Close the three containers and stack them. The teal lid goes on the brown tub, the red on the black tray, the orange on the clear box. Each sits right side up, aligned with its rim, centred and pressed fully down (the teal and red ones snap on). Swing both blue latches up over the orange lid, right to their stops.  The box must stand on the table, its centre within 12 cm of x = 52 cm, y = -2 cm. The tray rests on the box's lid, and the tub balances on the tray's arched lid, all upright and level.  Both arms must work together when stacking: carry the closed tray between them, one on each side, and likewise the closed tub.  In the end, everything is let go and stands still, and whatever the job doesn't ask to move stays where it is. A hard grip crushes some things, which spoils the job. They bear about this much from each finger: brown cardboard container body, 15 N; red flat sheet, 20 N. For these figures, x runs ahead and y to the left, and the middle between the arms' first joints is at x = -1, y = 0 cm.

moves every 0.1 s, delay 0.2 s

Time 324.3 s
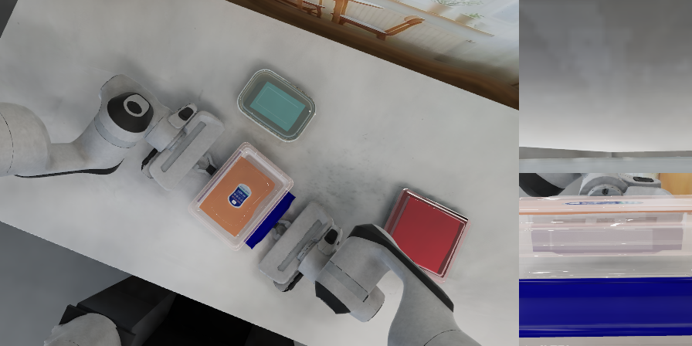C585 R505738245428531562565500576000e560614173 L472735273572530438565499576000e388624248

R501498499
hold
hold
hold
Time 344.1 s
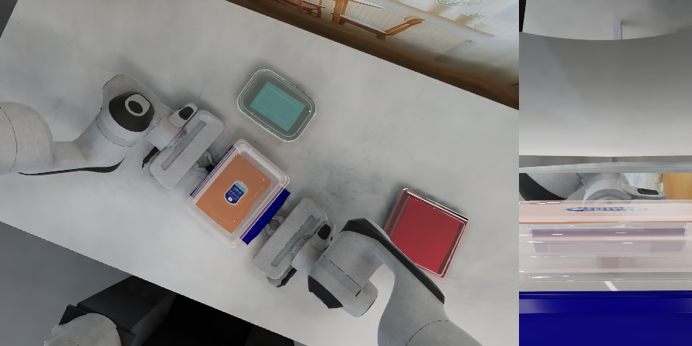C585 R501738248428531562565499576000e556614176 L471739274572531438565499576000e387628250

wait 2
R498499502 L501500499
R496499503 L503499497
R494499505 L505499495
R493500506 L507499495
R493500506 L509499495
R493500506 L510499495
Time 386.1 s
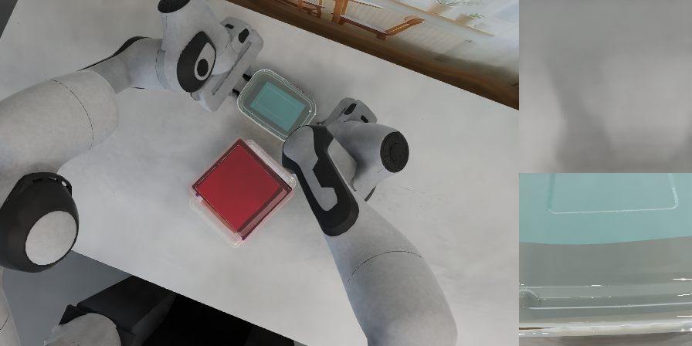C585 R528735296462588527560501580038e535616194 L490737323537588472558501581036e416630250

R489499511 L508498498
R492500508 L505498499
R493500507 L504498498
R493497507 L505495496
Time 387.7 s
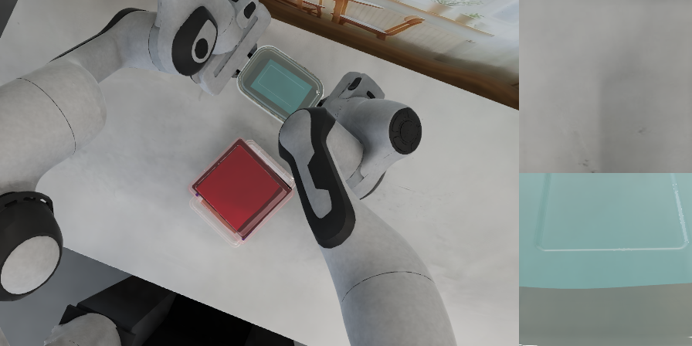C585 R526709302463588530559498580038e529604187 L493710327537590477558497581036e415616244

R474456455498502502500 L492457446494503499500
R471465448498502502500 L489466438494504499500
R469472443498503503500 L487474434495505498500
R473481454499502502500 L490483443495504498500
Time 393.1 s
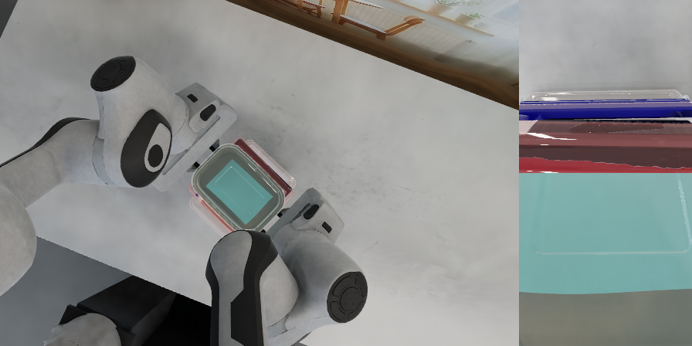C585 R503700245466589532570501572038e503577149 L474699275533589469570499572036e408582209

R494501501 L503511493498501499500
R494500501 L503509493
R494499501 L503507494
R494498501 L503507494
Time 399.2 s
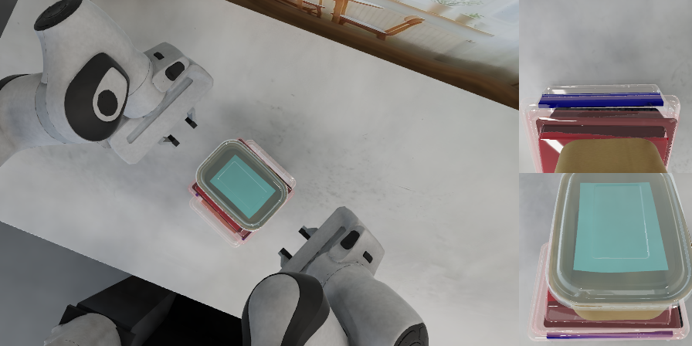C585 R513679237461585536569500573038e491575127 L465681285538585464570499572036e405581205

hold
hold
hold
hold
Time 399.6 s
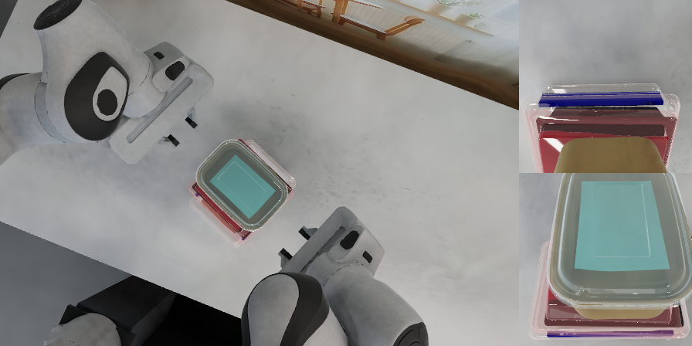C585 R513679237462585536568500573038e491575127 L465680285538585463570499572036e405581205

hold
hold
hold
hold
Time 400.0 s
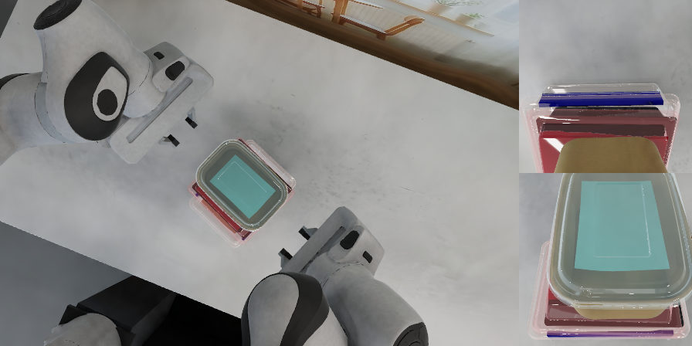C585 R513679237462585536568500573038e491575127 L465680285538585463570499572036e405581205

hold
hold
hold
hold
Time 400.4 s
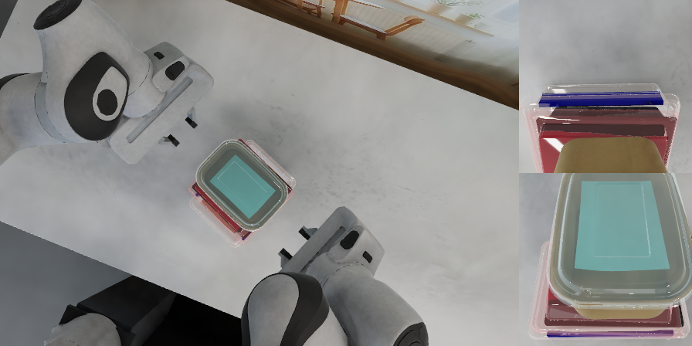C585 R513679237462585536568500573038e491575127 L465680285538585463570499572036e405581205

done
